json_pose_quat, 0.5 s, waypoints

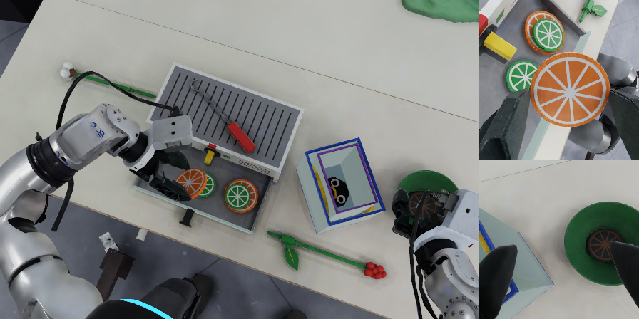R 365 -230 133, 73 24 -64, 9 -96 -27, 75. L 241 122 105, -2 -70 -72, -74 -47 48, 61. Camera 135 -28 827, 24 11 -96, 44 -90 0
{"right": {"position": [0.365, -0.230, 0.133], "rotation": [0.141, -0.906, 0.013, -0.399], "gripper": 0.075}, "left": {"position": [0.241, 0.122, 0.105], "rotation": [0.347, 0.845, -0.380, 0.146], "gripper": 0.061}}

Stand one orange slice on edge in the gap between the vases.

{"right": {"position": [0.315, -0.159, 0.175], "rotation": [0.285, -0.792, -0.212, -0.497], "gripper": 0.076}, "left": {"position": [0.253, 0.055, 0.147], "rotation": [0.608, 0.740, -0.249, 0.144], "gripper": 0.055}}
